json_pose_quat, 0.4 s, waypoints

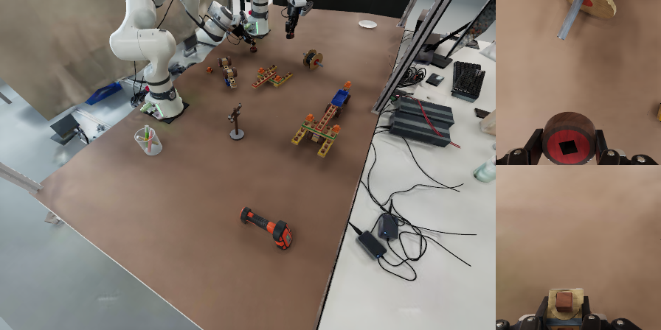R 88 254 61, 58 49 -66, 63 -78 -2, 32. L 346 274 152, 0 1 -100, -3 -100 -1, 52. Camera 821 -1087 765, -29 48 -83, 87 49 -2
{"right": {"position": [0.088, 0.254, 0.061], "rotation": [0.148, -0.860, -0.300, -0.386], "gripper": 0.032}, "left": {"position": [0.346, 0.274, 0.152], "rotation": [0.003, -1.000, 0.014, 0.001], "gripper": 0.052}}

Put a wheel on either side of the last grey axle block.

{"right": {"position": [0.090, 0.254, 0.059], "rotation": [0.134, -0.861, -0.305, -0.384], "gripper": 0.000}, "left": {"rotation": [0.002, -1.000, 0.014, 0.002], "gripper": 0.011}}
